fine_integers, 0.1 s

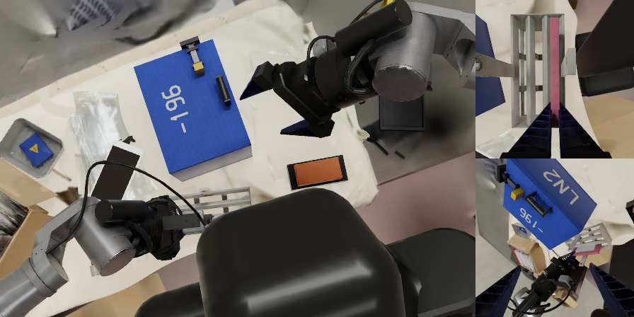R 319 -102 285, 15 57 -81, -67 -54 -51, 99. L 186 105 59, -7 -46 -89, -98 18 -1, 11. Camera 125 9 1110, 16 -5 -99, -30 -95 0
31940,-10206,28471,-23239,9710,1078,9933,18598,10454,5926,17550,-21121,4407,1079

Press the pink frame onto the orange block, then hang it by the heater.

31929,-10204,28465,-23246,9718,1070,9846,18515,10360,9443,17493,-21072,4429,0
